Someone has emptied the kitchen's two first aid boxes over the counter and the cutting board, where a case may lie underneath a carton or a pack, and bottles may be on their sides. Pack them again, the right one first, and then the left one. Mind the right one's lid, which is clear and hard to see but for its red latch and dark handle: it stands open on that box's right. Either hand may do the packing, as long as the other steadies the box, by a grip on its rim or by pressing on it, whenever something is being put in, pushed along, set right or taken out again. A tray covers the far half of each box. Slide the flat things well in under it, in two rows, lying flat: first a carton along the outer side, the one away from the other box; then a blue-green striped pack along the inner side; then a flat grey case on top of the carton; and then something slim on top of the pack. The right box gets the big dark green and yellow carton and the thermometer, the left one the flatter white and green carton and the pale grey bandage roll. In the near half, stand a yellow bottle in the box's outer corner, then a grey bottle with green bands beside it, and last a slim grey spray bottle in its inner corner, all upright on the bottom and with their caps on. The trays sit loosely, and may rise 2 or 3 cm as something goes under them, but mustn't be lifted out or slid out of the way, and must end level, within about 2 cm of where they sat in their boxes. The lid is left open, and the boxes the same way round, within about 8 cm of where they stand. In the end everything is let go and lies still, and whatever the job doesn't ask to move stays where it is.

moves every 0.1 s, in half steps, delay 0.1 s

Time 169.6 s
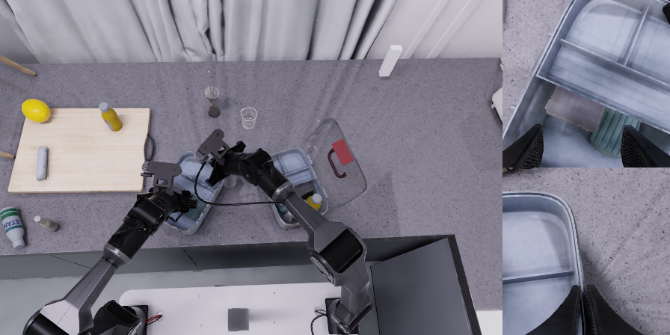C567 R480732355450579535557500582003 L458725330506587549599500488055

R500506498 L404460533523526519500
R500506498 L380478536515516515500
R500506498 L368496538510504508500
R500506498 L366504537508498502500
R500506498 L364512537510492498500
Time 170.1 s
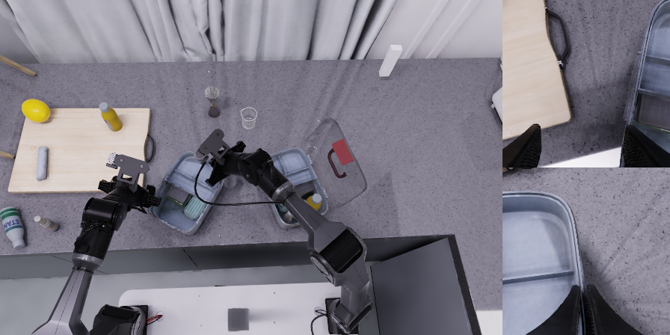C567 R480732355450579535557500582003 L433721335502583556596514477056

R500506498 L362516539510488494500
R500506498 L360524541514484491500
R500506498 L358526541517482487500
R500506498 L356524541523480487500
R500506498 L354522539527478485500
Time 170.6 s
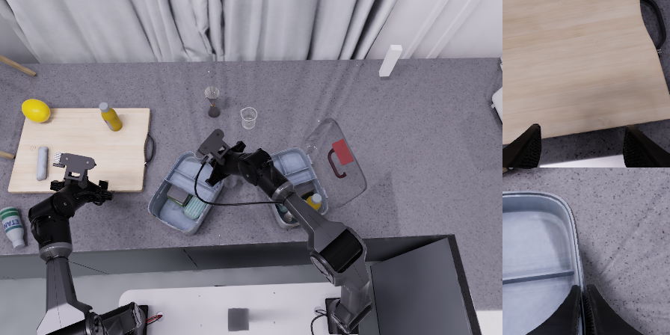C567 R480732355450579535557500582003 L402727338498581558599511489056

R500506498 L350518537531474485500
R500506498 L348514535535470486500
R500506498 L360504533537470488500
R500506498 L372496532539472490500
R500506498 L401488527534476494500
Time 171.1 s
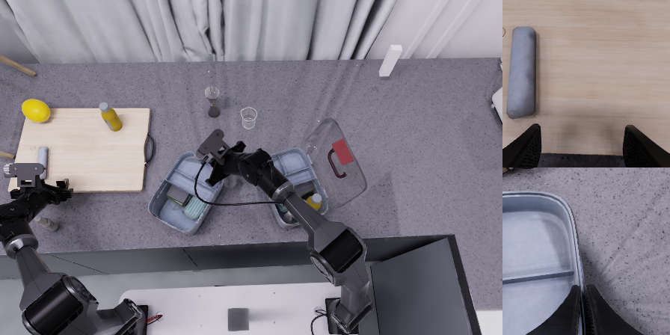C567 R480732355450579535557500582003 L372736341493573568600503507056

R500506498 L423482524530482495500
R500506498 L457476522522488495500
R500506498 L481470521518494495500
R500506498 L497466520516496497500
R500506498 L501466518514498497500
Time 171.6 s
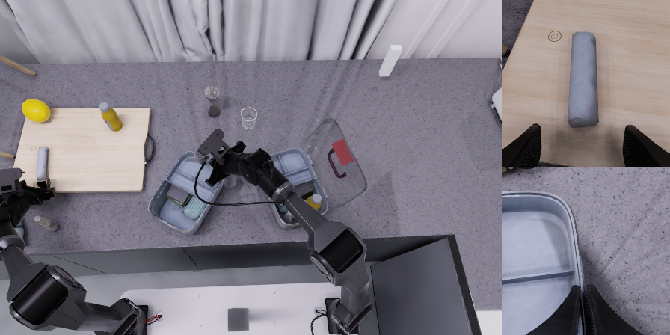C567 R480732355450579535557500582003 L359739342487567573599501516056

R500506498 L501468516514498497500
R500506498 L503468516514498495500
R500506498 L503472514512498497500
R500506498 L504478510508498496500
R500506498 L504486506
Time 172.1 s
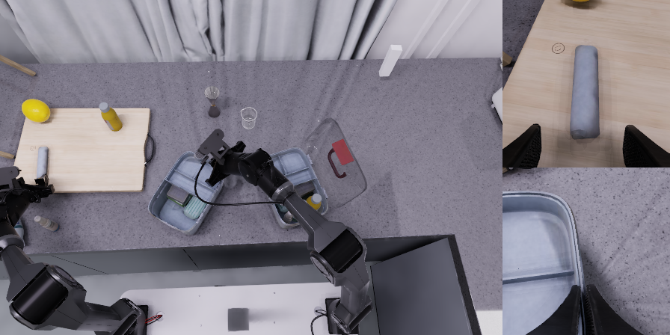C567 R480732355450579535557500582003 L359736344486564576598500518056

R500506498 L504490502
R500506498 L506494502
R500506498 L506496500
R500506498 L504496500
R500506498
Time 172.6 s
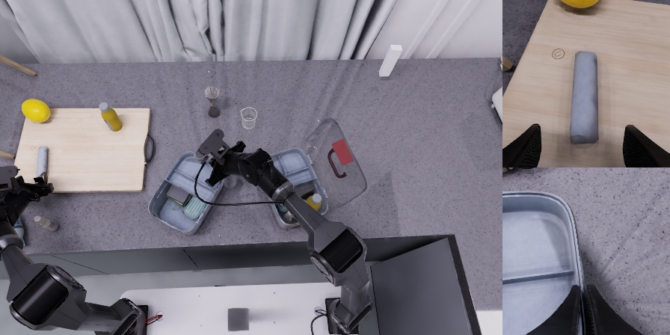C567 R480732355450579535557500582003 L359735344486563576598499518056

R500506498
R500506498
R500506498
R500506498 L499524516
R500506498 L496548532500504500500
R500506498 L494566540
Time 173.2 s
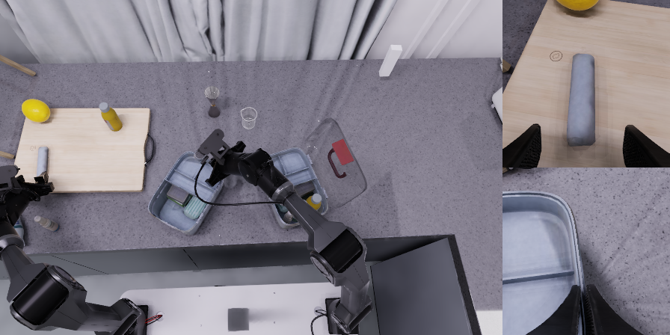C567 R480732355450579535557500582003 L359735346487562577598498518056

R500506498 L490576540
R500506498 L491554526
R500506498 L495532512
R500506498 L500516502
R500506498 L502512500
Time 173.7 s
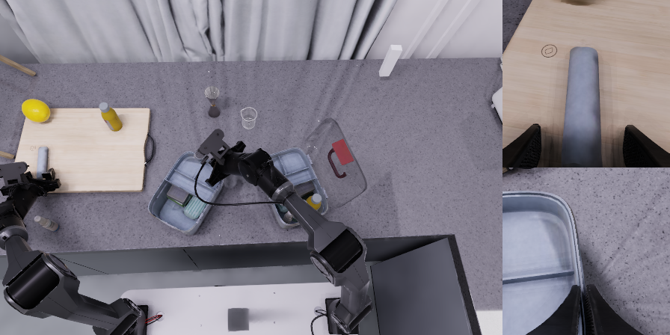C567 R480732355450579535557500582003 L358744351487562577598499517056

R500506498 L502512500
R500506498 L502512500
R500506498 L502508500
R500506498 L502506500
R500506498
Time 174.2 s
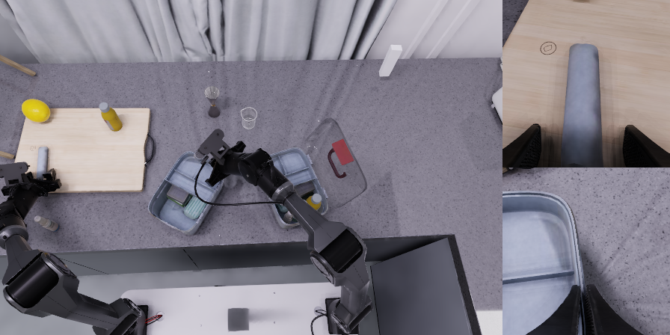C567 R480732355450579535557500582003 L358745351488563577599499517056

R500506498
R500506498
R500506498
R500506498 L502502498498502500460
R500506498 L502500498498502500460
R500506498 L500500500500502500460
R500506498 L500500500500502500475
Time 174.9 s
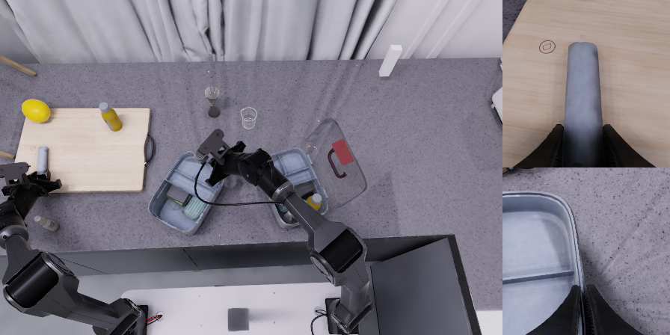C567 R480732355450579535557500582003 L358746351488563577599499517025

R500506498 L500500500500502500476
R500506498 L500498500500500500476
R500506498
R500506498 L504474498
R500506498 L510450496500502500490
R500506498 L547424486492510502490
R500506498 L579404478486518505490
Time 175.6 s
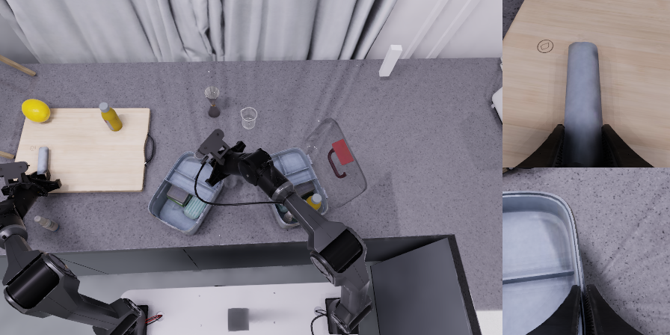C567 R480732355450579535557500582003 L359744351489564576599498515024

R500506498 L618406466478524507490
R500506498 L636418455472524509490
R500506498 L645434447472520509490
R500506498 L643444445473518511490
R500506498 L641454443477516511490
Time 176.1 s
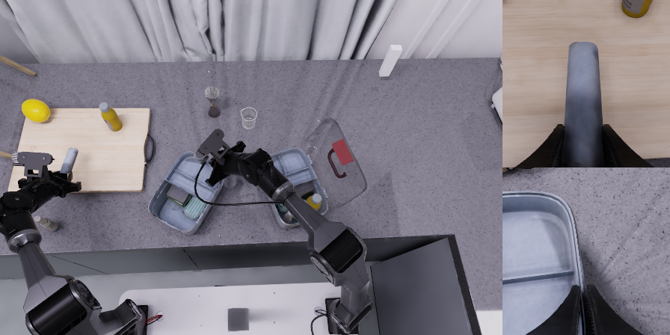C567 R480732355450579535557500582003 L387727343502577564600502495024

R500506498 L641464441479516511490
R500506498 L639472439486516509490
R500506498 L637474441490516507490
R500506498 L637480441494518506490
R500506498 L637484441496518504490
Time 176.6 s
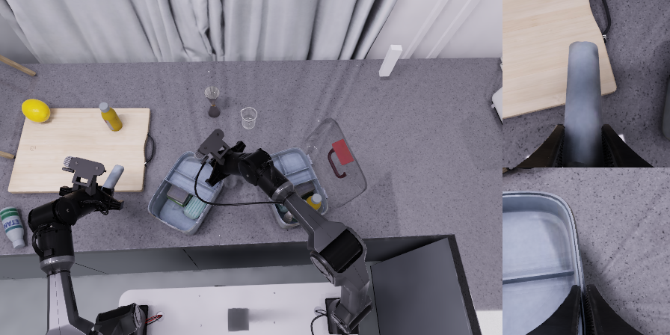C567 R480732355450579535557500582003 L420718328508586551597505477024

R500506498 L633492440496520500490
R500506498 L629496442498520498490
R500506498 L619502446498520496490
R500506498 L609506451498518496490
R500506498 L584508466498514498490
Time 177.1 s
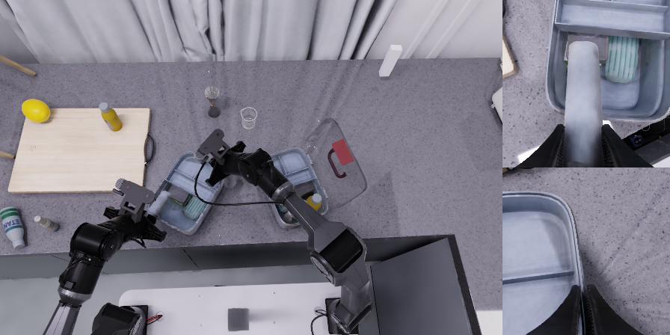C567 R480732355450579535557500582003 L449715310519589543591500459024

R500506498 L565510479500510498490
R500506498 L536510498
R500506498 L515510511
R500506498 L503508520504498506490
R500506498 L501508524506498506490
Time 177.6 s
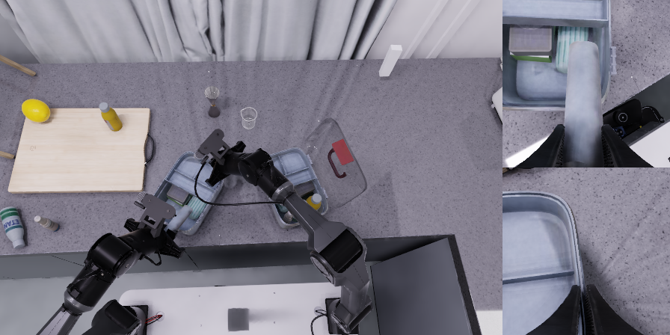C567 R480732355450579535557500582003 L460715303525589539588496453024

R500506498 L499508524506498506490
R500506498 L501508522504498504490
R500506498 L505506518
R500506498 L505504514
R500506498 L506500510
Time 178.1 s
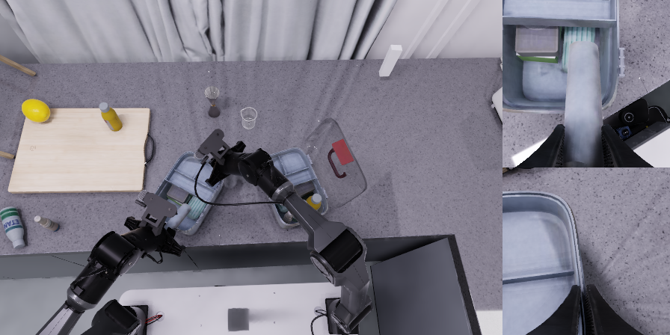C567 R480732355450579535557500582003 L459716304522589540589499454024

R500506498 L504498506
R500506498 L502498504
R500506498
R500506498
R500506498
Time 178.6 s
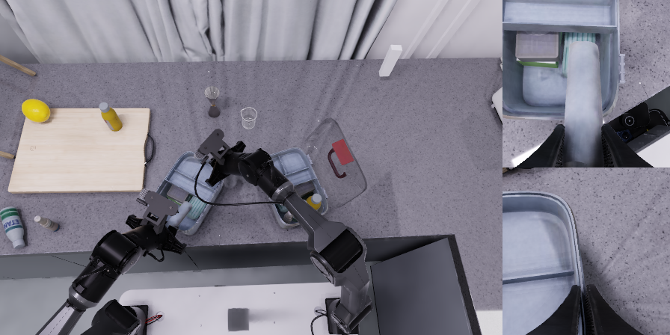C567 R480732355450579535557500582003 L460716306522589541589499454024

R500506498 L506522508490500504490
R500506498 L511546515480498505490
R500506498 L515562527478500505490
R500506498 L518566533482502503490
R500506498 L520562539494504500490
R500506498 L522556541502504496490
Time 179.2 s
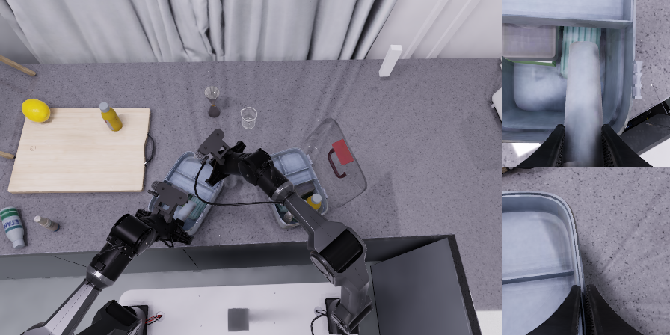C567 R480732355450579535557500582003 L462727311518593531589498455024

R500506498 L524548547512504491490
R500506498 L525542553519504487490
R500506498 L527534557525504483490
R500506498 L529526560527506481490
R500506498 L528514549523504479490
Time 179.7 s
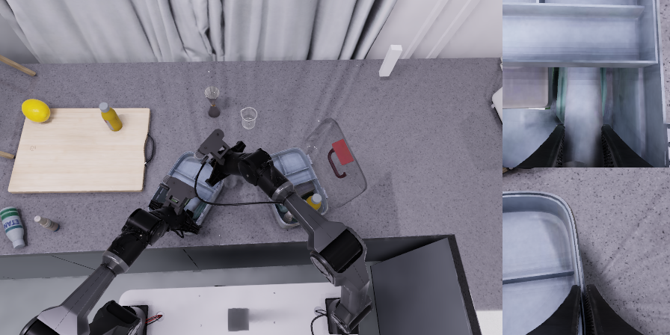C567 R480732355450579535557500582003 L466738322524589540588498452024

R500506498 L524510541517500479490
R500506498 L521506529509494476490
R500506498 L517504523505488474490
R500506498 L511500513501490480490
R500506498 L506496504501494488490
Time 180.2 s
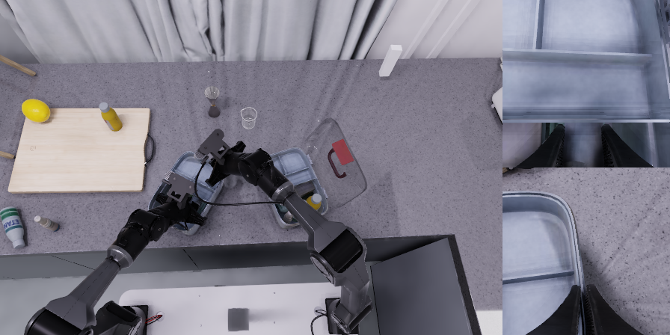C567 R480732355450579535557500582003 L471741329534581548588491453024

R500506498 L502494500500496494490
R500506498 L502492498
R500506498 L502492498
R500506498 L502492498
R500506498 L502494498
